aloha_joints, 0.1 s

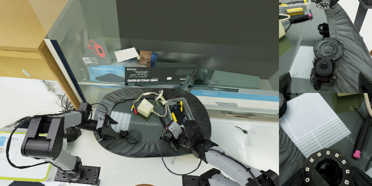R joints 29 65 19 -2 -19 -18, 217 -129 58, 40 59 -70, 81 -58 -3, 54. L joints 1 91 35 -33 68 89, 213 157 81, 1 -92 -38, -100 -2 1, 80. Camera -86 14 893, 56 3 -83, 8 -100 2
[0.013, 1.596, 0.603, -0.576, 1.184, 1.557, 0.81, 0.501, 1.133, 0.328, -0.037, -0.328, -0.313, 0.55]

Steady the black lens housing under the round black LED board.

[-0.038, 1.683, 0.558, -0.361, 1.182, 1.468, 0.88, 0.501, 1.133, 0.328, -0.037, -0.328, -0.313, 0.51]
